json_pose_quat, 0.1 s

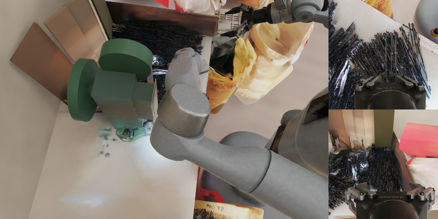R 423 -340 208, 80 21 -57, 26 -97 1, 102. L 467 -54 49, 10 -8 -99, -78 61 -13, 11. Camera 312 339 1023, 16 -29 -94, -87 -48 0
{"right": {"position": [0.423, -0.340, 0.208], "rotation": [0.056, -0.878, -0.120, -0.461], "gripper": 0.102}, "left": {"position": [0.467, -0.054, 0.049], "rotation": [0.029, -0.439, 0.896, -0.058], "gripper": 0.011}}

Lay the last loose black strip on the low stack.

{"left": {"position": [0.458, -0.050, 0.082], "rotation": [0.030, -0.439, 0.896, -0.058], "gripper": 0.026}}
